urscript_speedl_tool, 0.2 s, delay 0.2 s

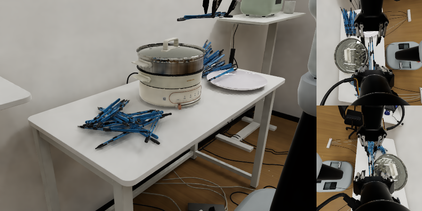R 234 102 1092, -40 89 -21, -73 -18 66, 50. L 177 101 1023, -1 97 24, 74 17 -66, 26. Camera 483, 0 40 92, 100 0 0

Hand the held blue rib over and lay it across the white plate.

speedl(in_tool([0.000, -0.004, 0.016, 0.00, 0.01, 0.01]), a=5) # right
rq_move(112) # right
speedl(in_tool([0.000, 0.000, 0.000, 0.00, 0.00, 0.00]), a=5) # left
rq_move(255) # left
